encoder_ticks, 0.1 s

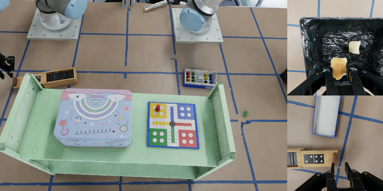R joints 57 -93 131 -129 -90 -46, 398 -470 89, 0 1 -100, 21 -98 0, 30. L joints -28 -111 -91 -68 89 -35, 407 849 162, 0 0 -100, 99 11 0, 33. Camera 889 38 807, -49 5 -87, 1 100 5
2698,995,3542,580,1022,1530,30,1725,791,1009,1271,3059,1650,33

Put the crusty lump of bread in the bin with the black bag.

2698,995,3542,580,1022,1530,29,1738,719,983,1368,3059,1673,0
